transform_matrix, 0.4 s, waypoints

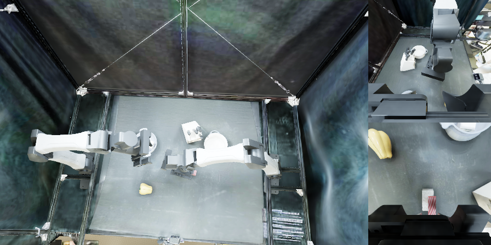R -14 -52 61, 5 18 -98, 97 -23 1, 44. L 20 121 239, 4 -75 -66, -100 -5 -1, 74. Camera -277 -51 1341, 38 2 -93, 3 -100 -1
right matrix: 0.225 0.973 0.054 -0.014 0.956 -0.231 0.182 -0.052 0.189 0.011 -0.982 0.061; gripper: 0.044
left matrix: 0.031 -0.999 0.045 0.020 -0.660 -0.054 -0.749 0.121 0.750 -0.007 -0.661 0.239; gripper: 0.074

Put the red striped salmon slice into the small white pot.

right matrix: 0.225 0.973 0.055 -0.009 0.955 -0.232 0.183 -0.051 0.191 0.012 -0.982 0.042
left matrix: 0.031 -0.999 0.045 0.020 -0.661 -0.054 -0.749 0.121 0.750 -0.007 -0.662 0.239
